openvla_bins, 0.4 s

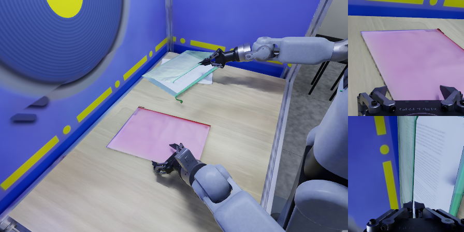R 129 -261 1057, -89 12 43, 32 84 44, 4. L -48 139 801, -51 -13 85, 71 -62 33, 88. Camera 685, -1 -70 -72

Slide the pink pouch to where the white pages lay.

128 128 128 128 128 128 0 128 128 128 128 128 128 221
